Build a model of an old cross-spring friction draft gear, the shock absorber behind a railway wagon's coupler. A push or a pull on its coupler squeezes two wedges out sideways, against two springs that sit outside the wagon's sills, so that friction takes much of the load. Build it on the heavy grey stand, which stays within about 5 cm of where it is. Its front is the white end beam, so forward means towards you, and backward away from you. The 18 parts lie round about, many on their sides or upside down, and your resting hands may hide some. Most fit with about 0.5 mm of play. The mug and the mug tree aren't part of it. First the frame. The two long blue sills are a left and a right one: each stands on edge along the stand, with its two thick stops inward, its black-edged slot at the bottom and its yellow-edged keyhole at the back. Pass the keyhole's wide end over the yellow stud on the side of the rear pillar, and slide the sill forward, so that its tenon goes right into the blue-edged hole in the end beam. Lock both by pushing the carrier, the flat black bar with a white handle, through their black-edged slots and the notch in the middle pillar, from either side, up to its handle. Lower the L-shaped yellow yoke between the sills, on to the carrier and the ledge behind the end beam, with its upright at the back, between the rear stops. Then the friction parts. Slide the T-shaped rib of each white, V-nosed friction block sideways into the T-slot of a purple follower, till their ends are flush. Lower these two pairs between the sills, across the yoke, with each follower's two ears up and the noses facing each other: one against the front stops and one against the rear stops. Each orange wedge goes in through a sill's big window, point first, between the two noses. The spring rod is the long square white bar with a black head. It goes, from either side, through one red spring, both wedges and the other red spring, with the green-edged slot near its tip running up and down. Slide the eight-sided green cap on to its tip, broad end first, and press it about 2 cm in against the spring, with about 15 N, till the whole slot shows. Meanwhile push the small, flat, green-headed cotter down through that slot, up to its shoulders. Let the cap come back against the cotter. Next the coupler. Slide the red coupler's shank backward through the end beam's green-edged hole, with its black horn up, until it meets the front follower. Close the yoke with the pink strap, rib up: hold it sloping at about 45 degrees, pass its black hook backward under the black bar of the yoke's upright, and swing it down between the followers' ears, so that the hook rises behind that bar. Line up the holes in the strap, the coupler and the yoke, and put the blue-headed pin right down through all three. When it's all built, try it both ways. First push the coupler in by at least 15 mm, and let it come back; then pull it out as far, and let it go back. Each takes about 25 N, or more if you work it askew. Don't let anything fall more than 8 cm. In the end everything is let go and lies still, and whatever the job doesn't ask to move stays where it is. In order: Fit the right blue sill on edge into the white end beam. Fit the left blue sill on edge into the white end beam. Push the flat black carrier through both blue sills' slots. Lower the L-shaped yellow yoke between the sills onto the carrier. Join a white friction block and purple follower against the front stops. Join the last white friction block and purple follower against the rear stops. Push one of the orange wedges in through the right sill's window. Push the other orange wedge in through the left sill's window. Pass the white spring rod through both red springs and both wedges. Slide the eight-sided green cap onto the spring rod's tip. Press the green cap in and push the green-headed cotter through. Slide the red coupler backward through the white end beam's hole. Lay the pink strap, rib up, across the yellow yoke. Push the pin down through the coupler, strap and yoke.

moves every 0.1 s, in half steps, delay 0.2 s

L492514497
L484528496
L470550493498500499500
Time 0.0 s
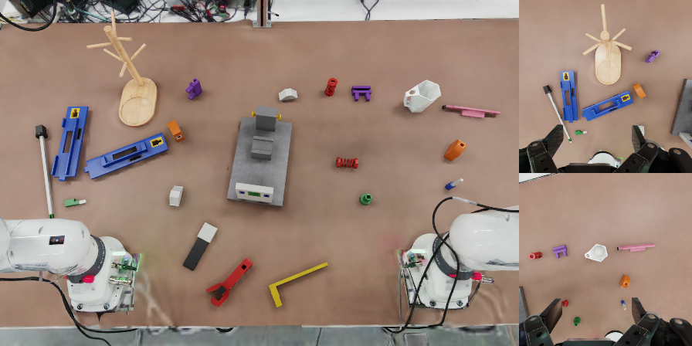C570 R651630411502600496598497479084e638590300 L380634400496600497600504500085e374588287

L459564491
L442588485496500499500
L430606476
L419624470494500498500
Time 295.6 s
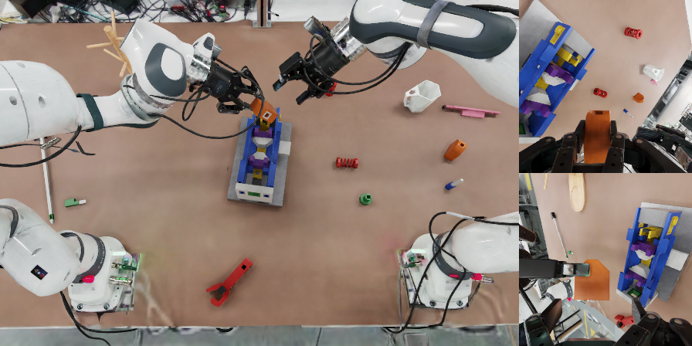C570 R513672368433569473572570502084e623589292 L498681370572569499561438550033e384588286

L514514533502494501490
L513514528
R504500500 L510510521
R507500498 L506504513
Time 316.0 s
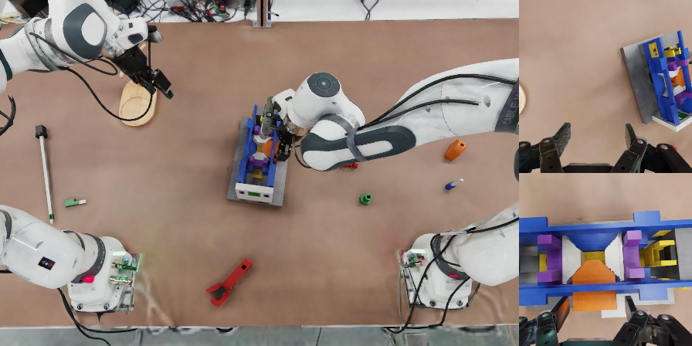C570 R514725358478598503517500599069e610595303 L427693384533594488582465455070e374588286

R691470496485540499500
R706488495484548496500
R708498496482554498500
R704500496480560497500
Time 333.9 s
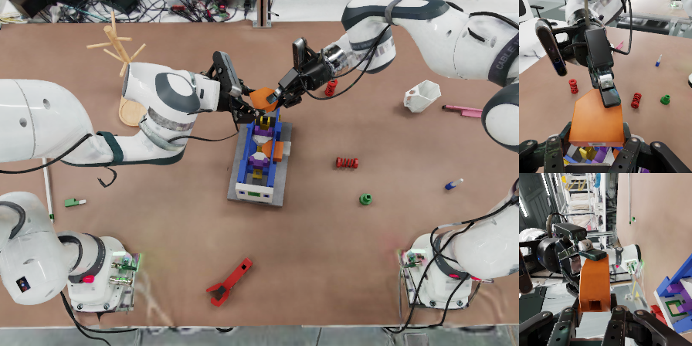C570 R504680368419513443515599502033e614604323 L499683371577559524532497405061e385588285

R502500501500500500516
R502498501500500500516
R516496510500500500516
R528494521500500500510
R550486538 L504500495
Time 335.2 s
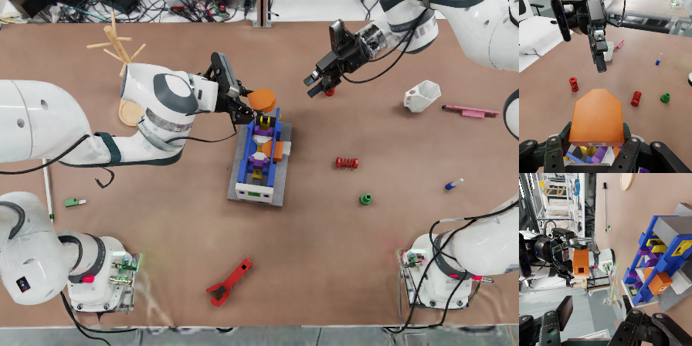C570 R533683382420535450531594515066e623599318 L497685371577560524532497405061e384588284

R637532510541512458500 L411598493505530510490
R611526506531508469500 L395614489504540512490
R591524508523504479500 L387626488503546514490
R567520510514502486500 L385632488503548514490
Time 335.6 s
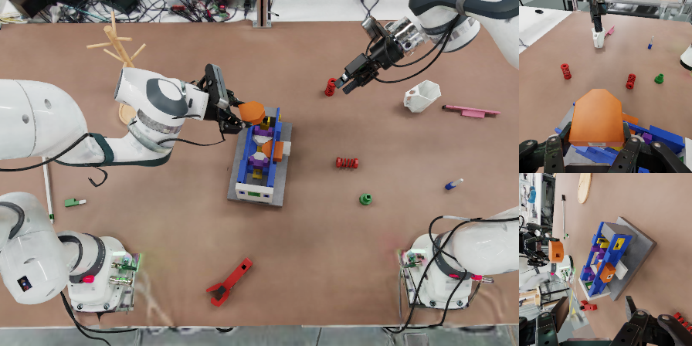C570 R557689386430563467555577532070e628592304 L488696368575564515521498402061e383588286

R553518513510500489500 L389636489504548512490
R532512512508498495500 L415630492503540510490
R517508511508496496500 L443624494502532507490
R508502507507496498500 L485602499503522503490
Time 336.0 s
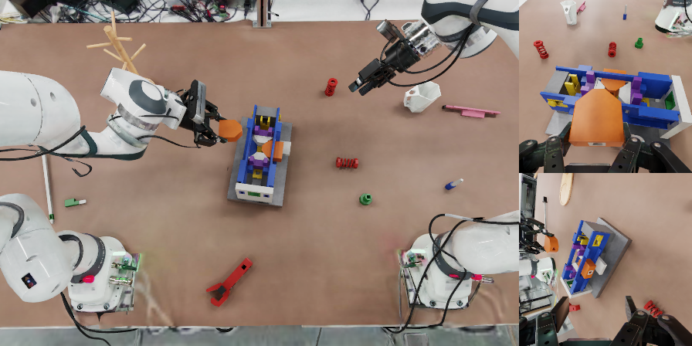C570 R567692386435571473562570534070e630589298 L471714364572569498499499400061e384589290

R505500508506496500500 L518582502504516501490
R504498508506496500500 L538558514504508500490
R504498508506496500500 L548542520506504496490
R504498508504496500500 L543526522505500493490
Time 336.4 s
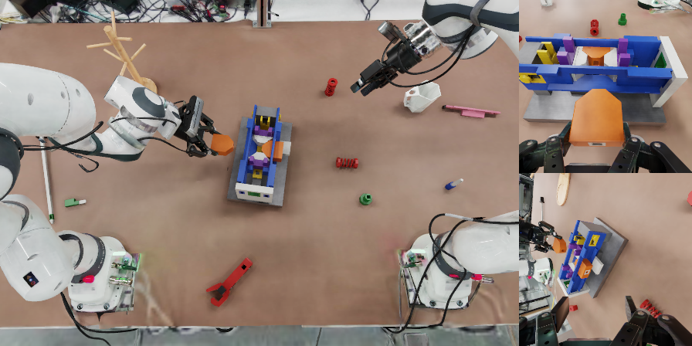C570 R568692386435571473563570535070e631589298 L465729360568572489487497401061e390592297

R502498505 L532518522505500493490
R499498504 L521512523506498496490
R497498503 L519508524507498494490
R497498503 L518506521507498494490
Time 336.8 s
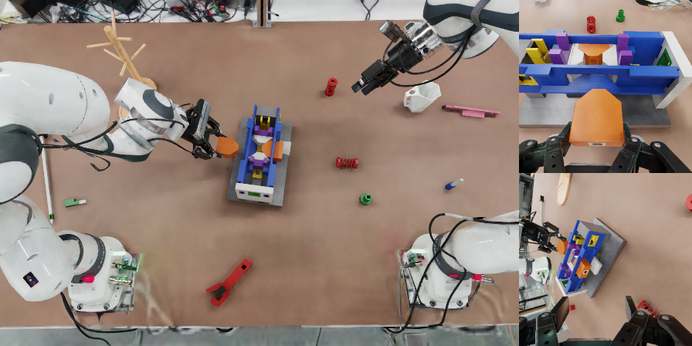C570 R569692387436572474562569537070e631589298 L469732360568573487485497401061e394594299

R497498503 L518506521505498493490
R499498504 L515508518504498495490
L510508514
L505506508
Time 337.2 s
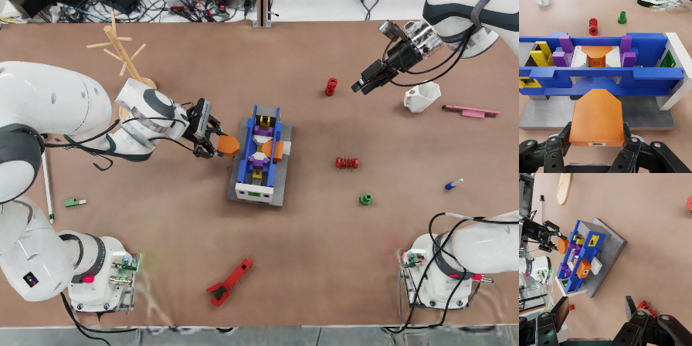C570 R569692387436572474562569538070e631589298 L470732361569572489485499401061e395594300

L503502503
hold
L499496497
L499496497
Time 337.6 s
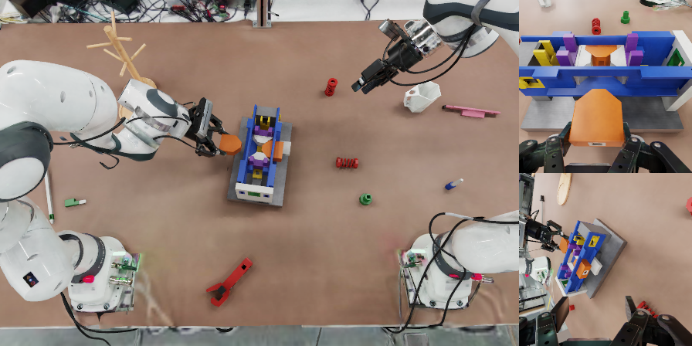C570 R569692387436572474562569538070e631589298 L471734363570571490486500401061e397596302

L497496497
L497496497
L497496497
L497496497
L497496497
L497496497
L497496497
L497496497
L497496497
L497496497
L497496497
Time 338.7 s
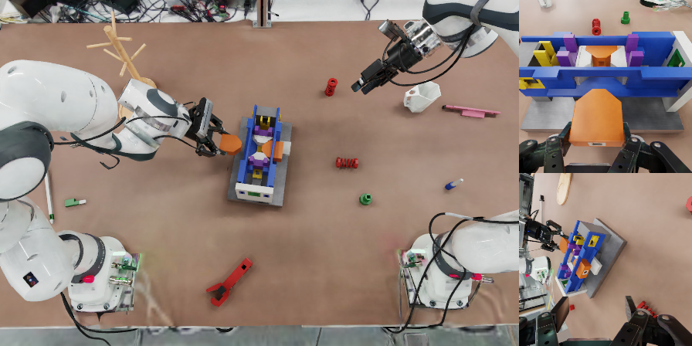C570 R569692387436572474562569538070e631590298 L471733363570571490486500401061e397596302

L497498497
L497498497
hold
hold
hold
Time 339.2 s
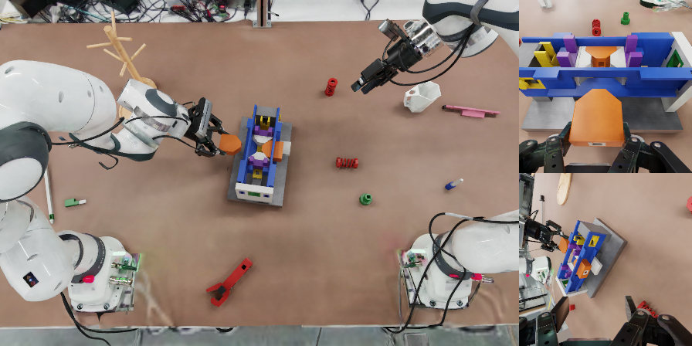C570 R569692387436572474562569537070e631590299 L471733363570571490486500401061e396595301

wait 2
L504502500
L509502499499500502490
L511502500
L513502500500500504490
L515502501
L516502504500498506490
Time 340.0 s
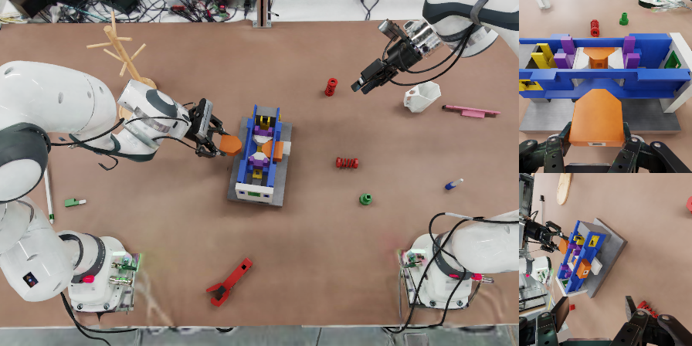C570 R569692387436572474562569537070e631590299 L471733362570571489485500401061e396595301

L516506508500496506490
L516508510500496506490
L515510512500494504490
L516510514499494504490
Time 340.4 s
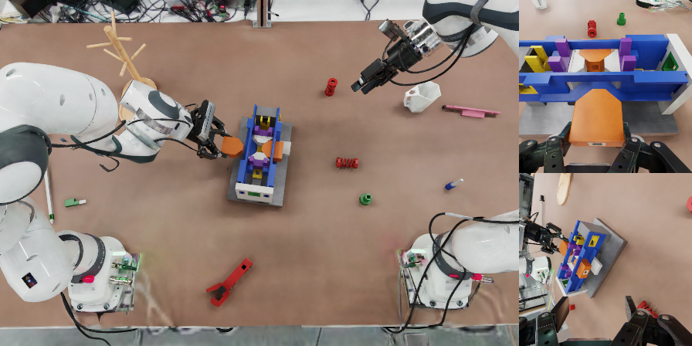C570 R569692387436572474562569537070e631590299 L473733360569571489484500401061e397595300

L516512514499494504490
L516514514500496504490
L516514514500496504490
L516514514500496504490
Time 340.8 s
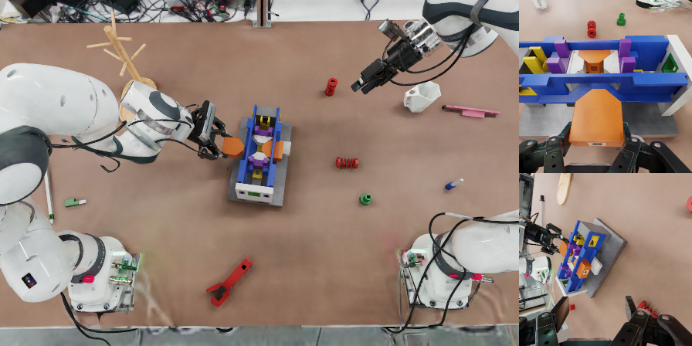C570 R569692387436572474562569537070e631590299 L473733360570571489484500401061e397595300

L515514516500496504490
L517514517500496504490
L516516514499496504490
L513516511
L507514509
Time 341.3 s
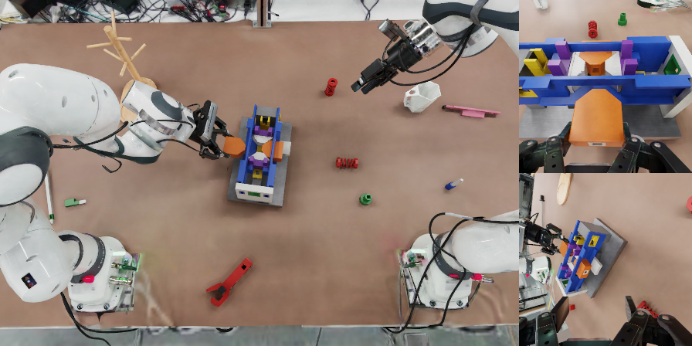C570 R569692387436572474562569537070e631590299 L475733360569571489485500401061e397595300

L505512508
L506508507
L508508507
L509506505
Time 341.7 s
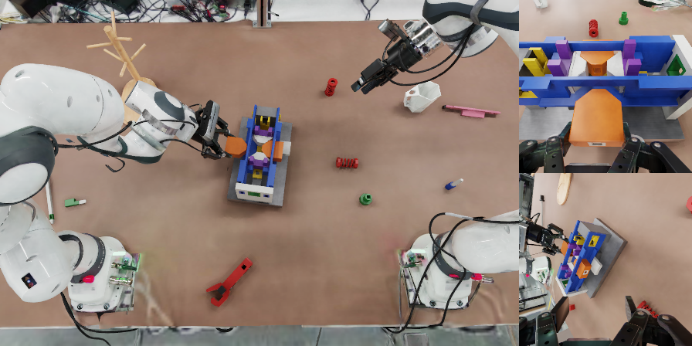C570 R569692387436572474562569537070e631590299 L476734361569572489485500401061e399596301

L507506505
L506506502
L506506502
L506504502500498500490
